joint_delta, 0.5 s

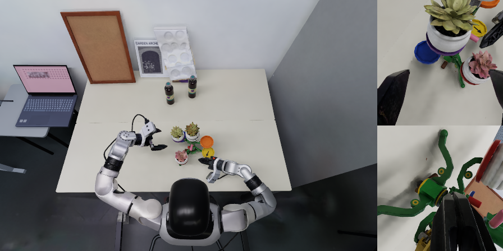R joints -29 -58 28 -16 -51 -40 20, 263 -42 93, 34 77 -54, -11 60 79, 1. L joints -81 84 -57 5 -71 37 -60, 321 139 220, 27 -80 -53, -91 -40 14, 81. Camera -9 14 1030, 44 1 -90, 3 -100 1

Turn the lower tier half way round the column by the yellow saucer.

R505475488505523488482501 L500500500500500500500501
